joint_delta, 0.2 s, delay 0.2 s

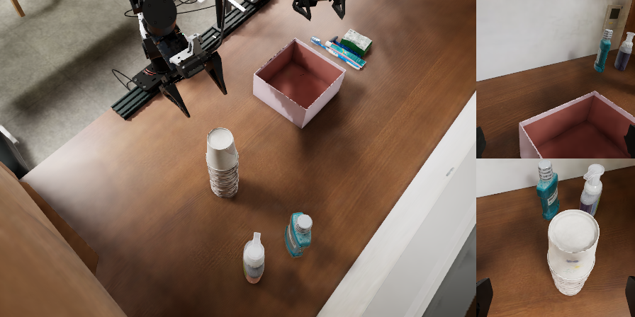R joints -27 66 62 -33 -12 -7, 332 -379 290, 78 -15 -60, -22 -98 -4, 87. L joints -15 75 16 53 22 -2, 330 90 203, 79 -61 -10, -60 -79 9, 95. Camera 665 -661 871, -30 35 -89, 76 65 0

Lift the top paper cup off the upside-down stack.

R492523549485511486499 L468634654510628519500
